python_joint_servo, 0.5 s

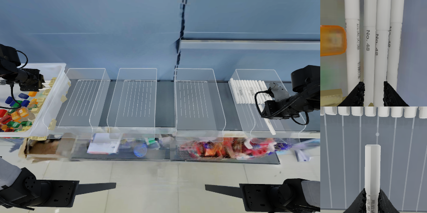R joints -10 91 54 -43 -3 -11, 295 -447 49, 18 1 -98, 0 -100 -1, 12. L joints 22 121 84 -25 -5 -72, 462 601 36, 41 25 -88, 90 3 43, 22. Camera 46 -13 560, 49 2 -87, 2 -100 -1
right.servo_j([-0.182, 1.581, 0.949, -0.757, -0.049, -0.190])
right.gripper.move(0.012)
left.servo_j([0.385, 2.111, 1.475, -0.437, -0.089, -1.262])
left.gripper.move(0.022)

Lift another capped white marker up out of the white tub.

right.servo_j([-0.183, 1.648, 0.875, -0.549, -0.054, -0.180])
right.gripper.move(0.000)
left.servo_j([0.386, 2.131, 1.474, -0.383, -0.078, -1.247])
left.gripper.move(0.021)
